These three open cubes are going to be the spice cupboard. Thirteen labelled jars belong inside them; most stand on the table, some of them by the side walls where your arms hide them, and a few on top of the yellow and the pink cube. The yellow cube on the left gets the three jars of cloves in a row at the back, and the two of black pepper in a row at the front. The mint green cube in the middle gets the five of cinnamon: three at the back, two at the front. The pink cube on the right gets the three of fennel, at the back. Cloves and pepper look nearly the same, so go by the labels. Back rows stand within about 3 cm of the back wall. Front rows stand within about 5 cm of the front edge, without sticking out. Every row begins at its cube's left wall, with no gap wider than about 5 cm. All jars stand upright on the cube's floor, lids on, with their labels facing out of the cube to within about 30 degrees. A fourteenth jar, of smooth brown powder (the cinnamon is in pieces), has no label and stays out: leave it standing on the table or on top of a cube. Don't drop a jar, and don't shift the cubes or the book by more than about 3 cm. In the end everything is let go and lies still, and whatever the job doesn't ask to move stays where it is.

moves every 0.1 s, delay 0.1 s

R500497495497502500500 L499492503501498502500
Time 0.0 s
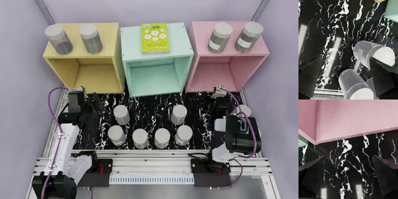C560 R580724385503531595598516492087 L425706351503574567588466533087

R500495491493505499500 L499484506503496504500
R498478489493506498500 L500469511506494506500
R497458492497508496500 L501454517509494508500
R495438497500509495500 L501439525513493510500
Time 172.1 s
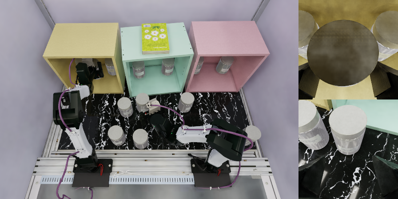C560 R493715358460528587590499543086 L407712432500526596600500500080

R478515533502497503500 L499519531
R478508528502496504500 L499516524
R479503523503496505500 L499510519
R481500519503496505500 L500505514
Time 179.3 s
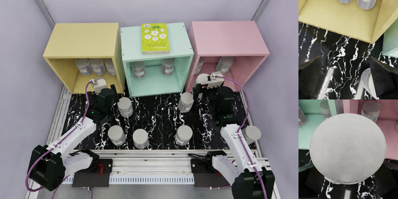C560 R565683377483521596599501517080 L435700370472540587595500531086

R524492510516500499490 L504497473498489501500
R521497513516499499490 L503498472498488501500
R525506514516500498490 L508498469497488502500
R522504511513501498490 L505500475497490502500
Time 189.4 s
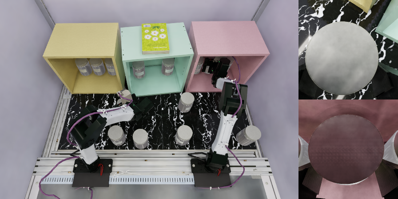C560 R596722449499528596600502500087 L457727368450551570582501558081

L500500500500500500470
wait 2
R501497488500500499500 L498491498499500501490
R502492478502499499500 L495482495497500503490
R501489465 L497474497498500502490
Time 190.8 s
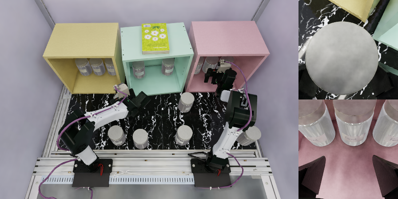C560 R594715423493526596600503506087 L454715369454551572585501553081

R482504459499486498500 L483487515502510500490
R485503466499487498500 L489484516503508499490
R484501467500486498500 L488483518504510499490
R483502465499486499500 L485484519504512499490
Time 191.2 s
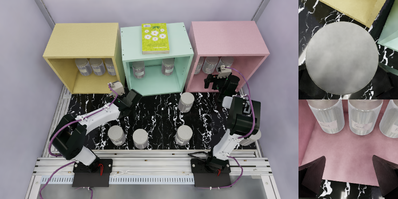C560 R590713411484526595599503516087 L448714372457552574587503548081

R481507457497485499500 L476486518504513499490
R483507465497487499500 L480485517504511499490
R483508464497486499500 L483482520505512498490
R481512461496486500500 L484484521505513498490
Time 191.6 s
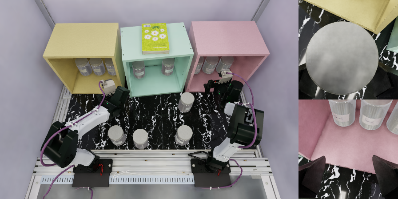C560 R587711402476524594597502525087 L438713373461553576590504543081

R479518452493485501500 L477487520505514498490
R482517461493487501500 L481487518505511499490
R481513461494486501500 L484484520506512498490
R480515459494485501500 L485483522507513498490
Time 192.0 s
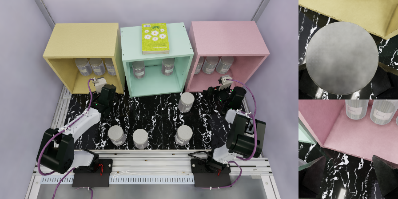C560 R583709390466524591594501535087 L427713376467554578593504537081

R478519451492484502500 L478484522506514498490
R481518459492486502500 L481484519507511498490
R479517459493486503500 L483482521507512498490
R478518456492485504500 L484482523508513498490
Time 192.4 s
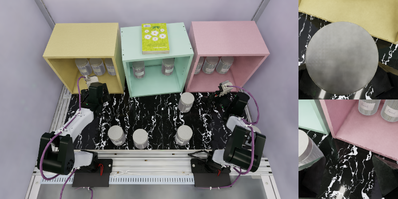C560 R579707379458524587590500544087 L417713378472555579595503531081

R476520448491484504500 L478482524508514498490
R479517457492486504500 L480481523508511499490
R478514458493486504500 L480481525508512500490
R477516456493486505500 L479481528508512500490
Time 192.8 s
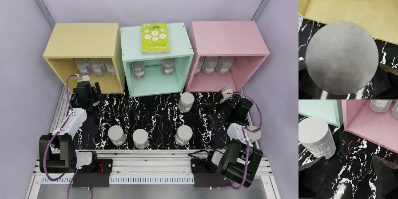C560 R576706368450524583585498552087 L407713379477556579596502527081

R477516453492486505500 L473480531509512500490
R479513460494488504500 L465476536510509500490
R480512468494489504500 L468470541512509501490
R483515476494491505500 L477468541513509502490
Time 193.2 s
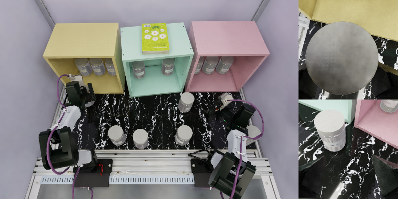C560 R573705359445524580581495558087 L396716381481559578597500524081

R484518485494494505500 L483471541513508503490
R485518492494495505500 L488475540512507503490
R485517497495496505500 L488477540512506503490
R487513501496497504500 L488477539512504502490
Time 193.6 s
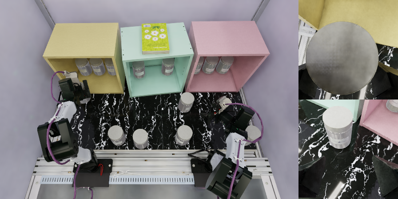C560 R570706356442524578579495561087 L392716387484559579598500520081

R491513501495498504500 L491474534512504503490
R492515501494499504500 L493474532512503503490
R492516500493499505500 L495474531511503503490
R489519499492498505500 L495476532511503502490
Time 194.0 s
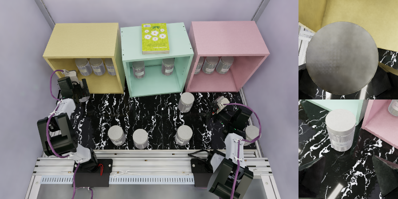C560 R568706357441522578578493562087 L390717389484558580598499520081

R489521498491498505500 L495478531510503502490
R489522499491498505500 L495479531510503502490
R490522499491498505500 L496478530510503502490
R493520498491499505500 L496476529511503502490
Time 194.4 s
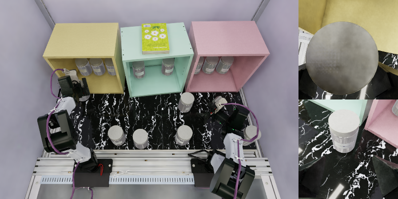C560 R566708357439523576577494563087 L389719391484559579598499520081

R495517498492499504500 L497474527511502503490
R497515497492500504500 L497473525512502503490
R496515497492499504500 L497473525512502503490
R496516496492499504500 L497473525511502503490
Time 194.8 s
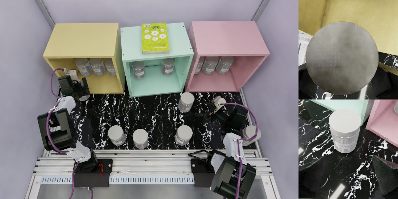C560 R565709358439523576577495563087 L389719392484559579598499520081

R496515496492499504500 L498474524511503502490
R496514496493499503500 L498476522510502502490
R497510497494499503500 L499482516508502502490
R497506497496500502500 L501491509504502501490
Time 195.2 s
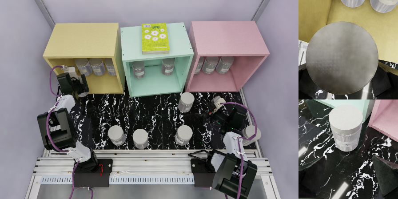C560 R565711357438525574577500564087 L388713397484552584598500519081

R499504498 L501498503
R499501498
L501502499
L501501498
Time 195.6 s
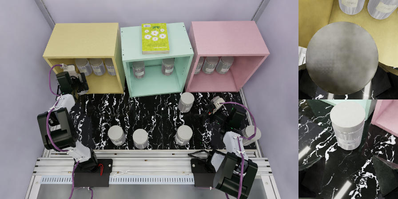C560 R564713357438526574577503564087 L388712399484551585598500518081

L500501498
L500501498
L500501498
hold
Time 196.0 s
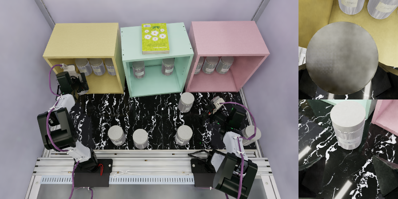C560 R564712357438526574577503564087 L388712399485551585598500518081

hold
hold
hold
hold
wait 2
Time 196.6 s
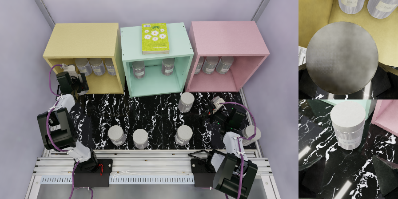C560 R564712357438526574577503564087 L388713398485551585598500518081

hold
hold
hold
R499500508502501499500 L498503510
R498500515504502498500 L497506520502499500490
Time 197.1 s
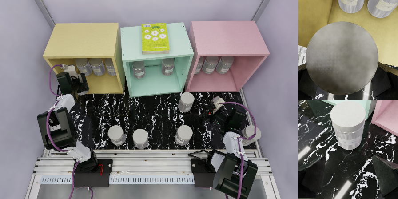C560 R564712357438526574577503564087 L388713398485552584598500518081

R494503522504502498500 L495512532
R491504526505503499500 L494519538
R489506530505503499500 L496517538
R487505532506504499500 L497510537
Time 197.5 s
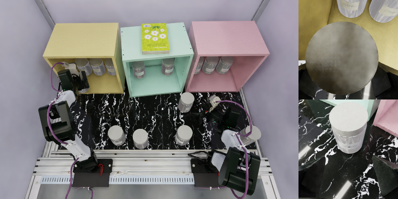C560 R560716361437527573576503564087 L386719407486553583599500517081

R485506536506504499500 L497506530503499500490
R485505536507504499500 L497504524504498500490
R491501530507504499500 L498504515503498500490
R494497528508504499500 L499505509
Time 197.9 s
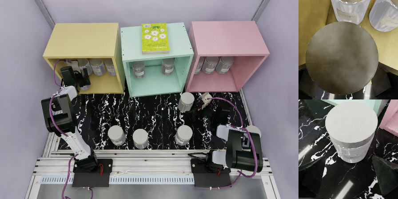C560 R553724367437530572576505565087 L386721413486553584599500517081

R495493527509503499500 L500502507
R492494526508502499500 L499499507503498500490
R493494524507502499500 L499498507503498500490
R495490524507501499500 L499499507503498500490
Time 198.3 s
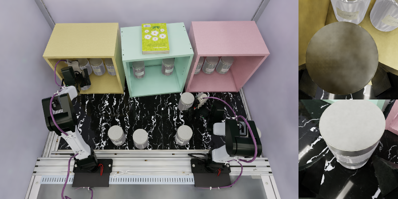C560 R550727370438530572577505564087 L386722413486553584599500517081

R496488523507501500500 L500499506
R496490522506500500500 L500500504
R495492519505500500500
R495493518505500500500
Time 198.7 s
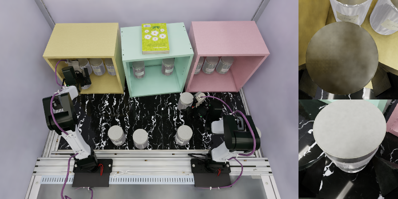C560 R549728372438530573577505564087 L386722415485551584598500518081

R495492517505500500500
R496491516505500500500
R498489516506500500500
R499487515506500500500
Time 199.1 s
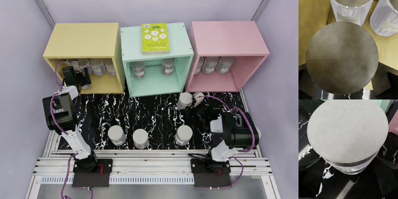C560 R548730373438531572577505564087 L386722415484551585598499519081

R499487515506500500500
R499487515506500500500
R500487515506500500500
R500489513506500500500
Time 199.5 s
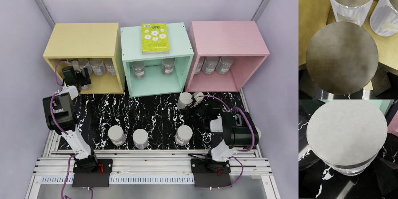C560 R548728374438529573577504564087 L386722415484551585598499519081

R500493508504500500500
R500497503
R500498501
hold
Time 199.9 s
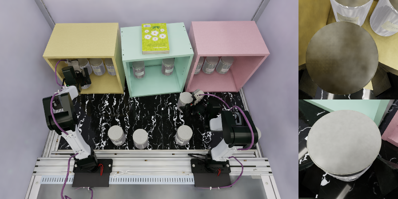C560 R548727376438527574577502564087 L386722415484551585598499519081

hold
hold
R500500500500500500463 L500500499499500500514
R500500500500500500463 L500500499499500500507
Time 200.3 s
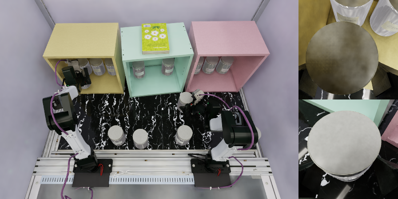C560 R548727376438527574577502564080 L386722415484551585598499519081

R500500500500500500470 L500500499499500500506
R500500500500500500470 L500502498
R500500500500500500470 L501505497
L501505496
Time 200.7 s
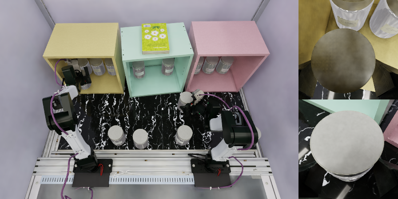C560 R548727376438527574577502564081 L385721416484550585598500519086

L501505496
R500497497497500500490 L502502486
R500495494494500500490 L504499475499501500500
R501486495494500500490 L506497461
R501477496496501500490 L509493451500501500500
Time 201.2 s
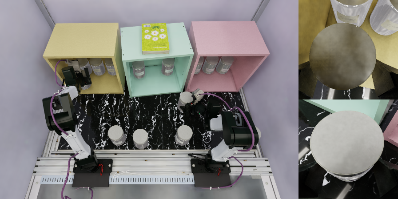C560 R548726376438529573577503564081 L386722413484552584598499519086

R502476498 L507487460
R501475502500503500490 L507486462501501500500
R500478503500505500490 L510491461
R500482503500505500490 L511498464498501499500
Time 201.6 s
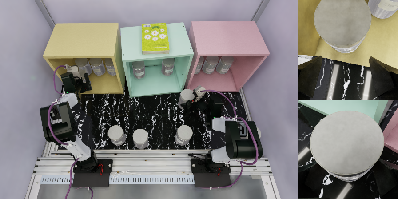C560 R548719376439529574578503563081 L389719401484552584598499519086

R497482504502507500490 L517499460496502499500
R496483506503508501490 L521498460495502499500
R494484507503510501490 L526500455494502498500
R497485506503509501490 L522502462495501498500
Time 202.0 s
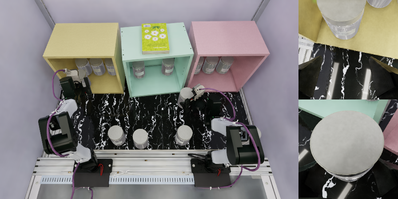C560 R546716377443530577581504558081 L393715390485553584598499518086

R497484507505510501490 L524503463495501498500
R496483507505512501490 L524505461493501498500
R492483507506513501490 L528506454492500498500
R494483507506511501490 L522505461493500498500
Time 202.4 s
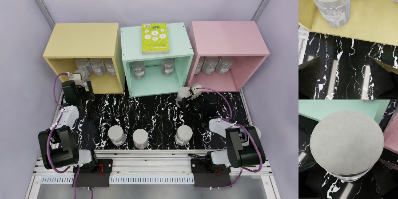C560 R542716377450531581585503552081 L401712381488554583599499515086

R494482507507513501490 L521504460494499498500
R493482507507514501490 L521508458492499498500
R488480506507515502490 L526510452491499498500
R491480506507513502490 L521510460492499498500
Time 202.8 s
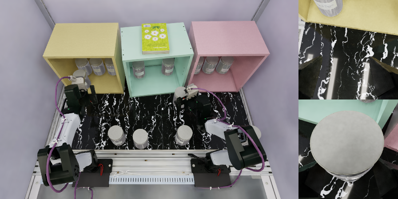C560 R537715377456531584589502546081 L408708372490555583599499513086

R492477508507513502490 L518509460492497499500
R491474510508514502490 L517511458491496499500
R484471510508514502490 L521511452490497499500
R489475509507511502490 L514511461492497499500
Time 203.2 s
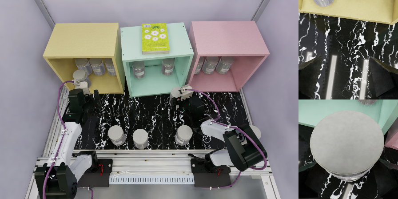C560 R531712377463528588592500539081 L416704363491556582599499512086

R491479510506511502490 L511510460492495500500
R493484511505512502490 L511512459491494501500
R487485511506512502490 L516510455492494501500
R480485512507511502490 L516503453495494501500
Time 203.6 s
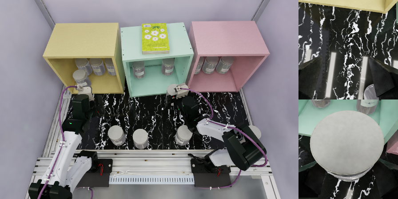C560 R526709378469525592595499533081 L423703353492558581599499510086

R481485515508511503490 L512499453496491501500
R484485518509511504490 L509498456496490502500
R484488521508511504490 L509494459498491502500
R484491523507510503490 L508492461500491502500
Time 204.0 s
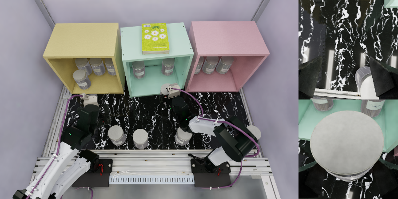C560 R518710381474523594596497527081 L432700340495559580600498508086

R487491521506508503490 L502492468501490502500
R487493528504507502490 L502493468501491501500
R487495535502507502490 L502494469501491501500
R490493530502506502490 L497498478501491503500
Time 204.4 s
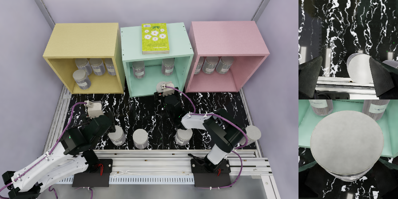C560 R512711387478522595597496523081 L440697329500560580600494505086

R492497534499506501490 L499499480501492503500
R497501534497506499490 L496500482501489501500
R498501533496506499490 L497497485502492501500
R500502538496506499490 L501499485502494501500
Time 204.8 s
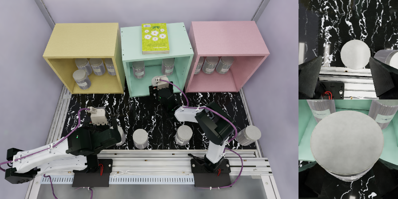C560 R506711397480522595598497521081 L446697321502563578600493503086

R501503538495506499490 L498502487502492501500
R500502534495505499490 L497501490503494502500
R498501537496505500490 L503508487503495502500
R499502536496504500490 L505513486502494501500
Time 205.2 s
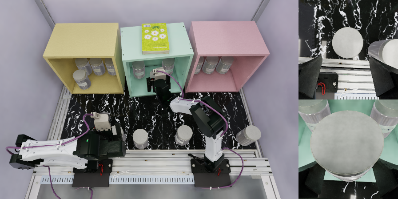C560 R505711407484526595598498517081 L449699316501564577599491506086

R499501530497503500490 L503512489502495502500
R501502526497502500490 L500518491502495503500
R503502519497502500490 L494522495501495504500
R502500518 L492526495501496506500
